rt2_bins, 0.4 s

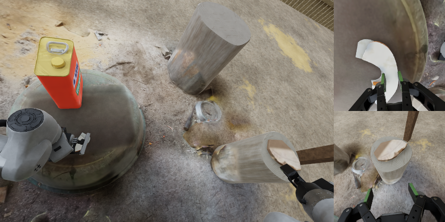R 420 -515 590, 50 -49 -71, -70 -72 1, 88. L 399 349 250, 0 0 -100, -98 -19 0, 33. Camera 292 112 1028, 48 -21 -85, 16 -93 32

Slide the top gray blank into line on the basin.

0 128 128 128 128 128 128 0 129 128 124 128 128 126 188
